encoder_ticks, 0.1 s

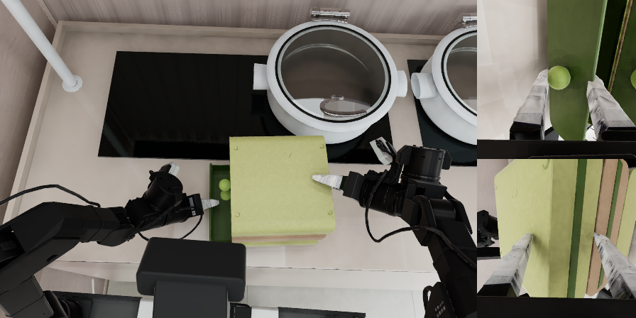R joints -4 82 -60 31 51 16, 289 -223 205, 37 74 -56, 8 -63 -78, 72. L joints -47 105 -39 -27 -7 -60, 261 24 61, 36 -63 -69, 7 -72 69, 40. Camera 54 -50 885, 37 1 -93, 7 -100 2
1999,2985,1360,2400,2623,2228,72,1515,3237,1610,1746,1968,1364,40

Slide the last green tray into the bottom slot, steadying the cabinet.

2001,2989,1367,2406,2614,2229,72,1511,3252,1607,1737,1976,1359,63
